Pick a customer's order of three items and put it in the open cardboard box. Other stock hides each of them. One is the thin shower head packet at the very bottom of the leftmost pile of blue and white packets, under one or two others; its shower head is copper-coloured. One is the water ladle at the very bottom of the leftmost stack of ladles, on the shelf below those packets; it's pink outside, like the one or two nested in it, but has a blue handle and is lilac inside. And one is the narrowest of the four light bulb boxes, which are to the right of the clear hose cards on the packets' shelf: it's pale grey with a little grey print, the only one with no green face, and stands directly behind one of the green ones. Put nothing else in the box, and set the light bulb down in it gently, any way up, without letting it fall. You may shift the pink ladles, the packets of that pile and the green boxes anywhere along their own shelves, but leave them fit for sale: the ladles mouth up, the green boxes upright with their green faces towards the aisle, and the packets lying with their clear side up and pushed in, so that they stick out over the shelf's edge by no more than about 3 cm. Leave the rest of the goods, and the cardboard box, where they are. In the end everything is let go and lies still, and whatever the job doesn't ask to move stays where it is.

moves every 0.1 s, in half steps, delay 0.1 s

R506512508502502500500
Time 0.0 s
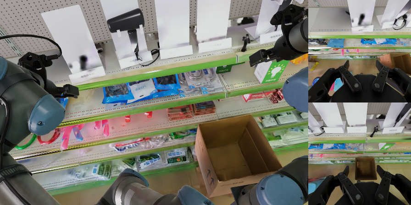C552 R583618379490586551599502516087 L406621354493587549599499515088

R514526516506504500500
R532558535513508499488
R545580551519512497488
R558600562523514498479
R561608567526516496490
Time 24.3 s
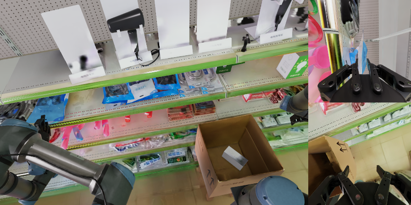C552 R690764394502600508598500480087 L316711399475500597505400502030

L500502500500500500471
L500500500500500500487
L500500500500500500488
L500500500500500500489
L500500500500500500489
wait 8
L502486500508500500490
L502470500516500500490
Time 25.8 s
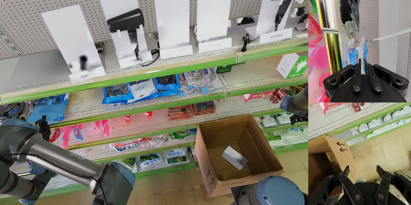C552 R690764394502600508598500480087 L316711400475500597505400501011

L504462499520500501490
L504464499518500503490
L502478500510500502490
L500490500
hold
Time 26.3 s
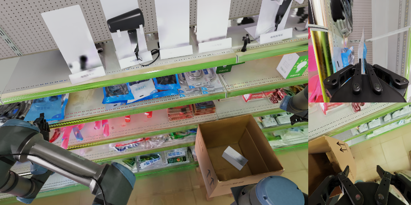C552 R690764394502600508598500480087 L317704400475488596506401490010

hold
hold
L518498503
L535500507
L576500517
L602498522500502500490
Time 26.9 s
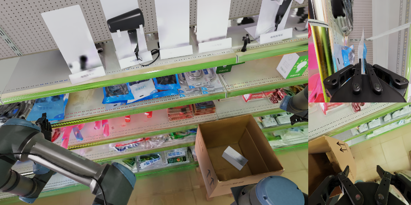C552 R690764394502600508598500480087 L321705400475489596506401490010

L626498526499504498490
L626500526
L627500526498502500490
L627500526498502500490
L620504524496502499490
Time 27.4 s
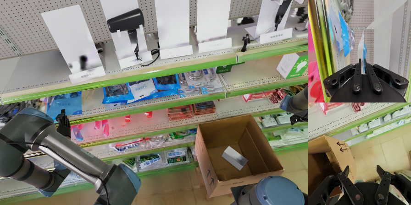C552 R690764394502600508598500480087 L349706406477490597504401491010

L613508525496502499490
L574530519491502496490
L544552513485502494490
L513564507483500494490
L509558504485500494490
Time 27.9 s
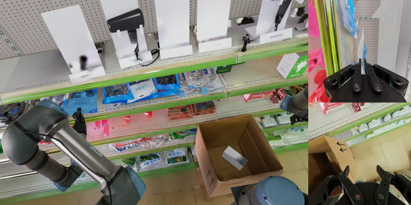C552 R690764394502600508598500480087 L367712410478498598501400498010

L501542502489500495490
L502534500492500498490
L502516500
L500512500
L500504500
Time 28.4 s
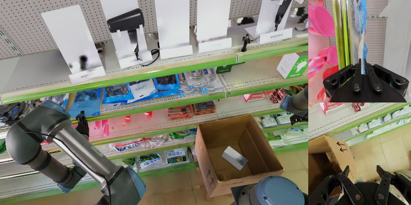C552 R690764394502600508598500480087 L368719411478504597500400504011

L500504500
hold
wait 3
L500502500499500498514
L500502500498500500511
L500502500500500500511
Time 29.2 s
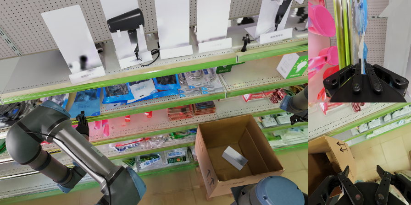C552 R690764394502600508598500480087 L368720411478506597498400505015

L500494502
L500494502
L500496500
L500496500
L500496500
L500496500
L500496500
hold
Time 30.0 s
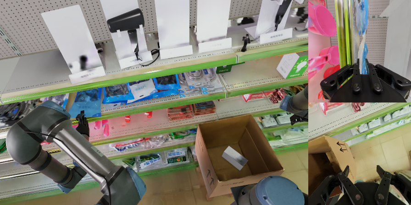C552 R690764394502600508598500480087 L368720411478505597499400505021

L502498484
L505498466
L510502443
L513504431
L511504439
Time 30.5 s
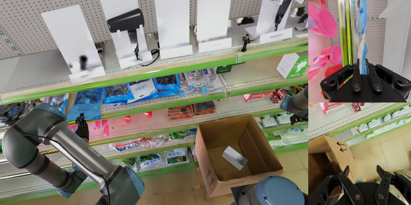C552 R690764394502600508598500480087 L369720404478505597499400505021

L507502454
L505502481
L502502490
hold
hold
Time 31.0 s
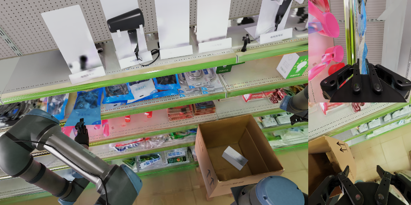C552 R690764394502600508598500480087 L371720397478505597499400505021

hold
L486502498498500500500
L470504496
L436506492494500499500
L412506490494500499500
L394506487492500500495
L394506487494500500495
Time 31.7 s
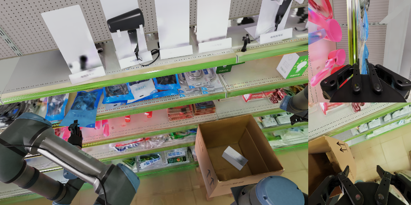C552 R690764394502600508598500480087 L359722395478509597497400509021

L402504489494500500494
L406506488494500499500
L432504493
L452504494
L480500499
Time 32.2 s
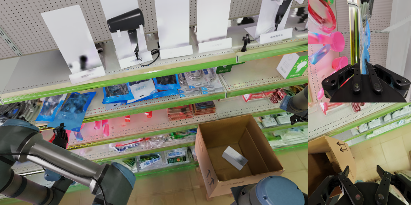C552 R690764394502600508598500480087 L339724393478513597497401513016

L488500497
hold
hold
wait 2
L500500498502504500500
L503500495505510503500
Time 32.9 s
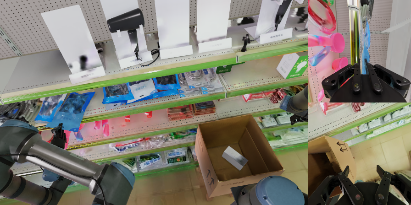C552 R690764394502600508598500480087 L338724392479513597497401513016

L506500491511518507500
L509500488513524507500
L509500490511520505500
L508500492509516504500
L505500497506506501485
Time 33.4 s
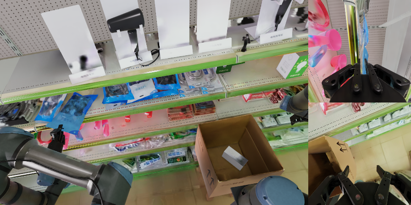C552 R690764394502600508598500480087 L339724390491505600503400505015

L502500499502504500485
L502500500500500500485
L500500502500500500487
L502498500500500500488
L500500502500500500488
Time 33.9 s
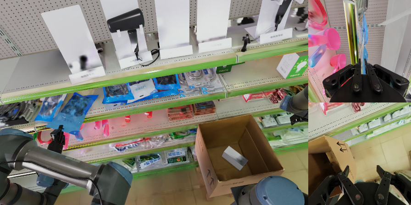C552 R690764394502600508598500480087 L339724390493503600503400504012

hold
hold
hold
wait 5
L515500506500494500490
L530498512502488500490
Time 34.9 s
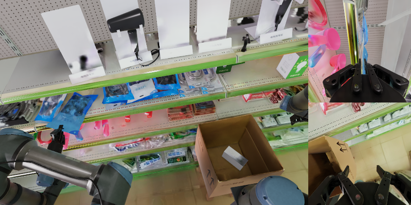C552 R690764394502600508598500480087 L339724390493503600503400504011

L555496520504476499490
L568494526504470499490
L579492528505464497490
L577492530504466499490
L570494532503468497490
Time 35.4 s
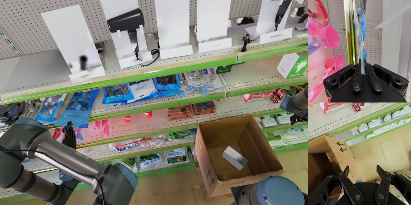C552 R690764394502600508598500480087 L353722395473500596503400501010

L563496537500472498491
L549500541497478495491
L540498547497484495491
L522498543495490495491
L513502538493494496490
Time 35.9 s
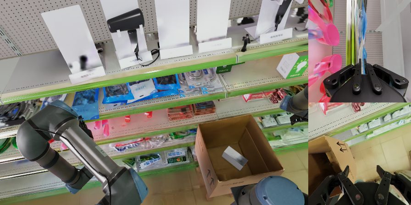C552 R690764394502600508598500480087 L365722405455502589499400502010

L501504527493498496490
L498504522493500496490
L497502512497500497514
L499500506498500500514
L498500501500500500513
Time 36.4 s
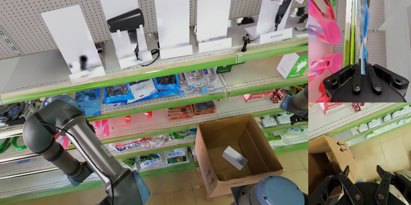C552 R690764394502600508598500480087 L366722410454507589497400506015

L498504500500500500506
L498510500
L500510500
L500510500
L498510500
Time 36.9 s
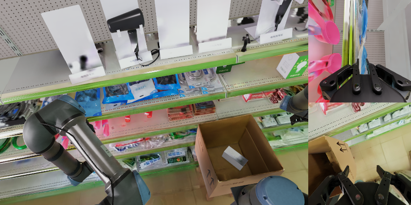C552 R690764394502600508598500480087 L366722410454505589498400505024

L498510500
L498510500
L500510500
L500510500
L498510500
L498510500
L498510500
L500510500
L500510500
L498510500
L498510500
L498510500
L500510500
L500510500
L500510500
L498510500
L500504494
L501500488
L505500464
L507500448
L508506438498506500500
L508514442498510500500
L509514447500520500505
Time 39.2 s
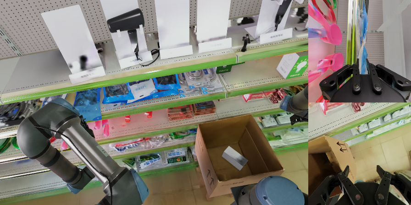C552 R690764394502600508598500480087 L367722401456507589497400506024

L511510449500526500505
L508504461500524500506
L505502470500518500500
L502500486500508500500
L500500492
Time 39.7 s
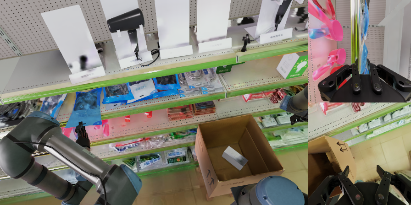C552 R690764394502600508598500480087 L369724392471507595498400506030

hold
hold
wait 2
L503500488500504502494
L506500477498510500494
L511502464498514500486
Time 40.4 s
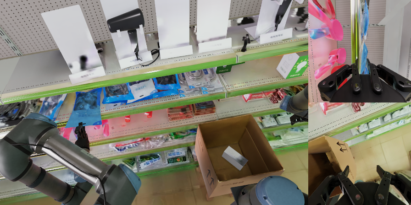C552 R690764394502600508598500480087 L369723390473507596498400507027

L512502460496516499491
L511502472498516500483
L507502487496516499491
L503502503498512500485
L500500508498512501493
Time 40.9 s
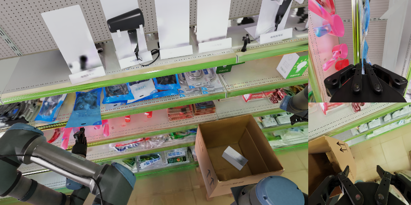C552 R690764394502600508598500480087 L372724384485510598498400509007

L498500516498506500493
L497498522
L494500533
L492498541
L491498553
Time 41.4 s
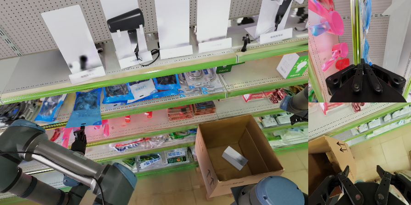C552 R690764394502600508598500480087 L371724389488511599498401511000

L492498558
L491500562
L491498560
L492498549
L492496539
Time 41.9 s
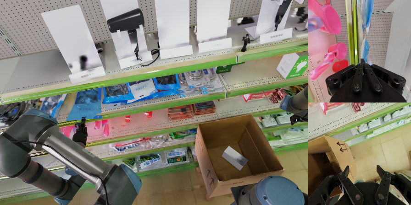C552 R690764394502600508598500480087 L370724402488511599498401511000

L495498521
L498498510
hold
hold
L491496487
L484494473
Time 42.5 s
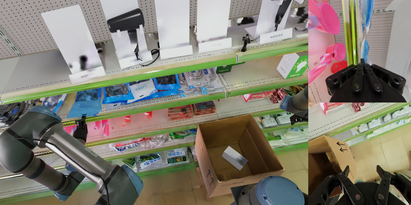C552 R690764394502600508598500480087 L369724406488511599499401511000

L467488452502500500514
L457486442502500500508
L429486447502502500513
L411488461
L390490476504502501511
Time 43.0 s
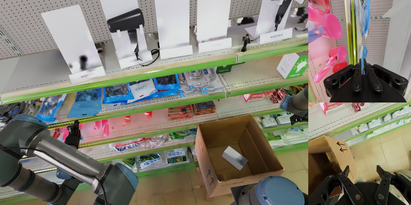C552 R690764394502600508598500480087 L359722396489510599498401510011

L385492481504500501505
L382494484506500501511
L383496483504502501506
L393496483504502501510
L403498484502502499505
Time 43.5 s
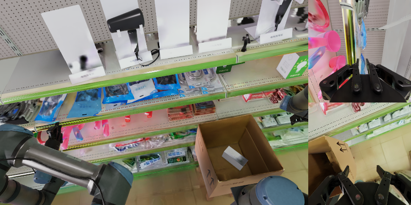C552 R690764394502600508598500480087 L333720391490507599500400507025

L433500489502500499506
L454500493
L482500497
L492502498
hold
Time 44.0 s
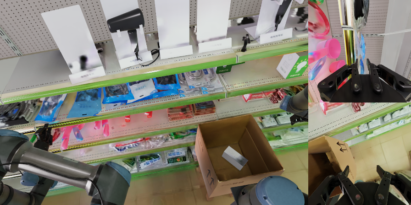C552 R690764394502600508598500480087 L320720390490505599499400505031

hold
L498500510502502500500
L495498521502502499500
L492496531503504497500
L494496533
L494498533
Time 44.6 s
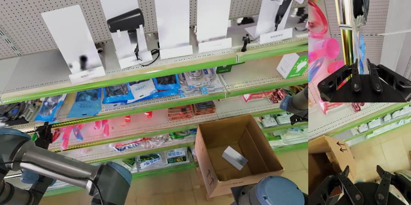C552 R690764394502600508598500480087 L319719393491504600498400504031

L496500532
L497502526
L498502524
L500502515500500498469
L500502506500500498469
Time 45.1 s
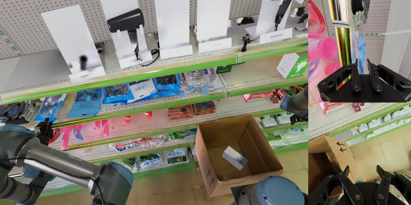C552 R690764394502600508598500480087 L319719400492504600498400504031

L500502500500500500470
L500502500500500500486
hold
hold
hold
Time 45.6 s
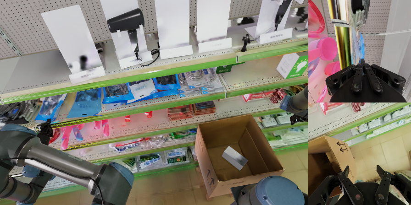C552 R690764394502600508598500480087 L319719400492504600498400504000

hold
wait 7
L497500495492500500514
L496502491484500500506
L493498478465498499520
L489496468452498500508
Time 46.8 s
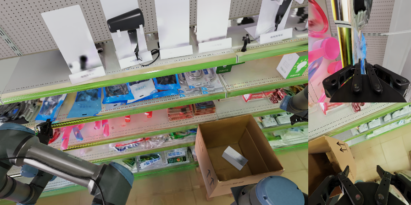C552 R690764394502600508598500480087 L318720399492511599497401511010

L488500466444498500529
L487506472447500499517
L488516481449500497529
L491520485451500498516
L492524490453500498528
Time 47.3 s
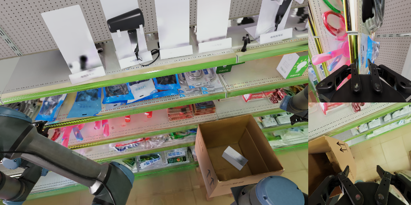C552 R690764394502600508598500480087 L316723393492550586494413550043

L490524489453500496516
L489522493455500497526
L488520497459500498514
L490510514473502499513
L491504527488502499500
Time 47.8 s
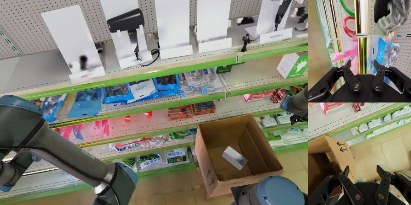C552 R690764394502600508598500480087 L314729391494577564492436576077

L494498540
L496504540
L496506532
L497508520
L498510508
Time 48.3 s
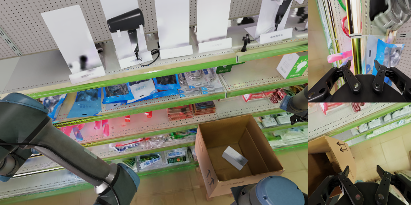C552 R690764394502600508598500480087 L312730399494579561492438578078

L499508504
L500506500
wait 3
L502504499
L502508499
L502508499
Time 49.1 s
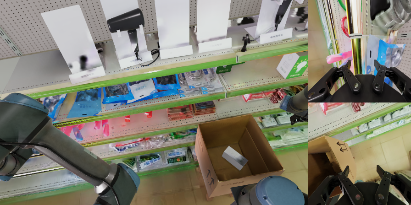C552 R690764394502600508598500480087 L312731399494579561492438578079

L500506498
L500504498
L502504499
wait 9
L503502486
L505502472
L507502456
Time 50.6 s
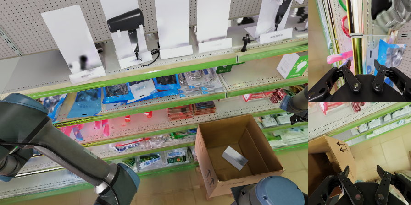C552 R690764394502600508598500480087 L313732398494579562492438578079

L506500452
L507500450
L506498452
L506498452
L508498452
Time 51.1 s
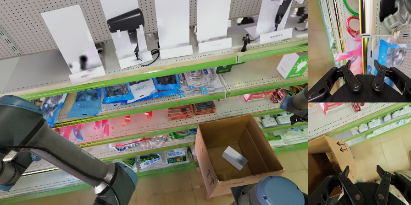C552 R690764394502600508598500480087 L314732388494579561492438578079

L506498458
L505496464
L501496480
L500496492
hold
